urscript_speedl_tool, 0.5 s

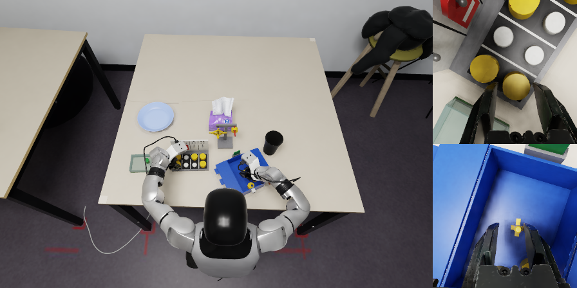R 138 1038 431, -42 82 40, 74 5 67, 28. L -170 1047 473, 30 93 19, 53 0 -85, 39. Camera 1077, 1 87 48, 100 -1 0

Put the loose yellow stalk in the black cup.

speedl(in_tool([-0.002, -0.001, 0.003, 0.00, 0.00, 0.01]), a=5) # right
rq_move(255) # right
speedl(in_tool([0.000, 0.000, 0.002, 0.00, 0.00, 0.01]), a=5) # left
rq_move(133) # left
